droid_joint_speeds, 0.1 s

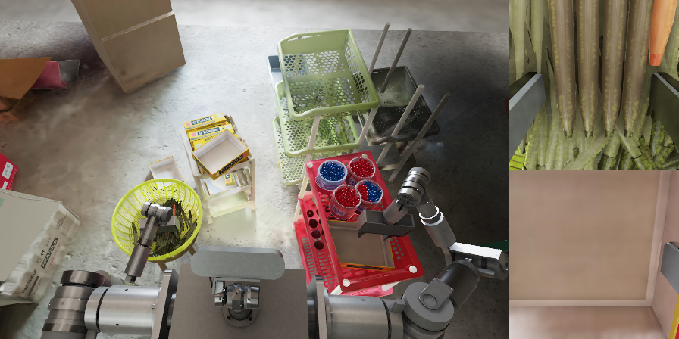R joints 157 -41 -120 -114 92 133 61, 311 -426 645, 2 1 -100, -6 -100 -1, 80. L joints -92 -92 104 -102 3 100 -22, 412 401 322, 7 1 -100, 13 -99 0, 53. Camera -109 -34 1700, 54 3 -84, 4 -100 0

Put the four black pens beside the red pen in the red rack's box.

[0.00, 0.00, 0.00, 0.00, 0.00, 0.00, 0.00, 0.00, -0.04, 0.01, -0.01, 0.04, -0.02, -0.01, 0.01, 0.34]
